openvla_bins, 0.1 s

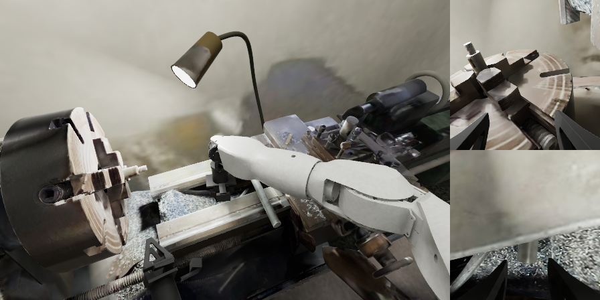R -11 178 823, 5 86 51, -99 10 -6, 37. L -191 250 569, -48 -69 54, -27 70 66, 61. Base. Camera 682, 0 -69 -73

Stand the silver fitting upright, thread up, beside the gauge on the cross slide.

129 131 131 128 129 129 105 128 128 128 128 128 128 173 128 128 128
